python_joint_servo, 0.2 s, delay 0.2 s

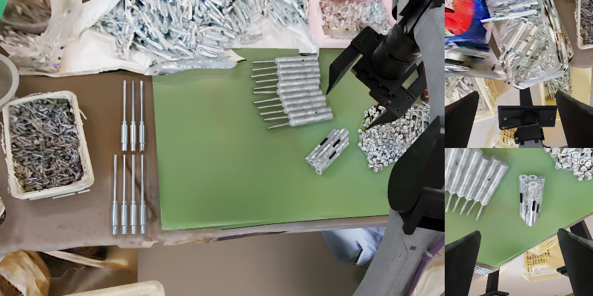R joints -12 126 117 -79 1 34, 399 -378 117, 2 -2 -100, -72 -69 0, 86. L joints 11 86 111 -88 6 9, 272 355 315, 46 -1 -89, 1 -100 1, 87. Camera -1 1 870, 38 -18 -91, -7 -98 17
right.servo_j([-0.207, 2.196, 2.037, -1.383, 0.019, 0.602])
right.gripper.move(0.086)
left.servo_j([0.200, 1.497, 1.935, -1.544, 0.099, 0.164])
left.gripper.move(0.087)

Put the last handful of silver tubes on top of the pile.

finish()
